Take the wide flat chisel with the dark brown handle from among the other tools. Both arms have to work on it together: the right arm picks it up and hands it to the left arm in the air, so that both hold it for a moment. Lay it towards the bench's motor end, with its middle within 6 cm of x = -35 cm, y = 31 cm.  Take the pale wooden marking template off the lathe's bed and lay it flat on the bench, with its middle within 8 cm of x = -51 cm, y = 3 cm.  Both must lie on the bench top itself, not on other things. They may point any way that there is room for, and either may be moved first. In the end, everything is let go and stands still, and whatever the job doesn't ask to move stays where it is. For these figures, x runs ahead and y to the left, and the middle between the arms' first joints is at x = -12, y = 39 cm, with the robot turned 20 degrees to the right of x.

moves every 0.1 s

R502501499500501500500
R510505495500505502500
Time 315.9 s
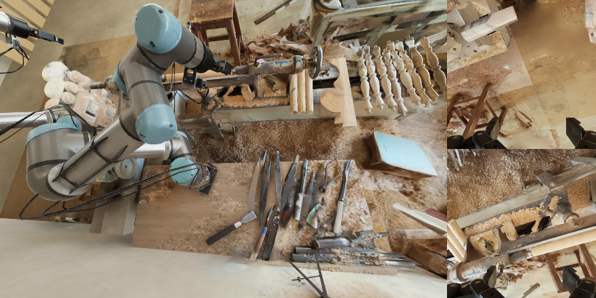C570 R474621358516587546407497538087 L265623438516589544407499536087

R521510488500512503500
R535517479500520506500
R549525468499528508500
R561533456499537511500
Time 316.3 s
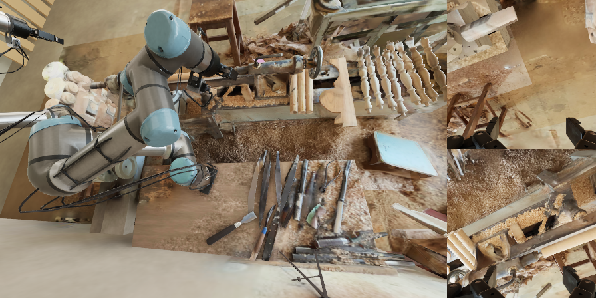C570 R481624354519588544414494550087 L265623438516589544407499536087

R571541443500545513500
R578547428501552515500
R581553413502559516500
R562543428501547513500
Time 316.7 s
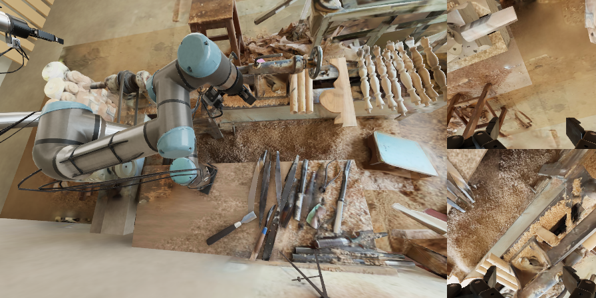C570 R500634339525590535442485580087 L265623438516589544407499536087

R559547416502552513500
R555551404503557514500
R554559384504566516500
R540548404504554513500
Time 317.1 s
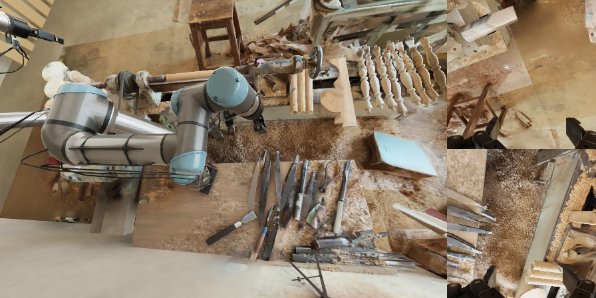C570 R514646317528593524486479597087 L265623438516589544407499536087

R533552392504559513500
R523556382505564513500
R515545405504552511500
R507552392505559511500
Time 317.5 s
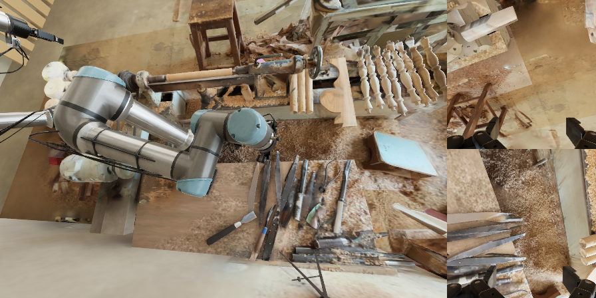C570 R521658292527595514535477591087 L265623438516589544407499536087

R495556383506565512500
R493545405505553509500
R482551395506560510500
R469554391506565510500
